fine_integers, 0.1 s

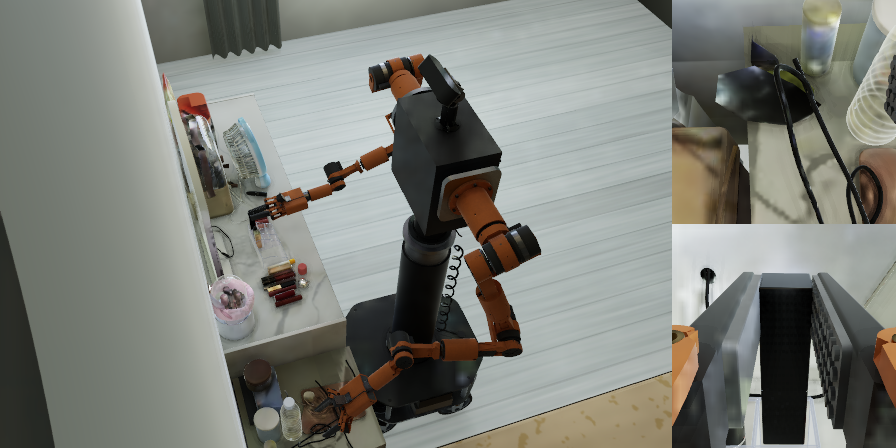R 486 -383 122, 99 9 -7, 9 -100 -1, 18. L 464 401 64, 73 3 -68, 1 -100 -3, 72. Base. Camera 650 1169 1839, -19 -63 -76, -96 29 0
48566,-38332,12243,-22458,-910,-21035,1827,46368,40114,6364,-28513,30,-12363,7204,0,0,0

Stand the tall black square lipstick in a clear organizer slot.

48630,-38355,12013,-22471,-920,-21034,600,46375,40106,6365,-28509,21,-12357,7204,0,-1,-2
